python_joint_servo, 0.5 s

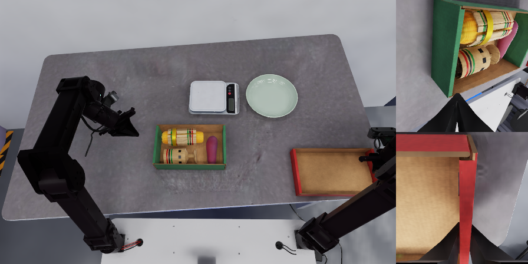R joints -47 118 84 -66 10 -45, 207 -579 30, -26 0 -96, -3 -100 1, 8. L joints 4 112 97 -89 36 7, 327 227 146, -19 -60 -77, 10 -80 60, 0. Camera 0 -14 878, 41 4 -91, -2 -100 -5
right.servo_j([-0.823, 2.056, 1.472, -1.149, 0.181, -0.777])
right.gripper.move(0.008)
left.servo_j([0.066, 1.959, 1.697, -1.560, 0.624, 0.114])
left.gripper.move(0.000)

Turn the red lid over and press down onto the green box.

right.servo_j([-0.837, 2.023, 1.609, -1.337, 0.150, -0.797])
right.gripper.move(0.000)
left.servo_j([0.066, 1.962, 1.696, -1.555, 0.628, 0.110])
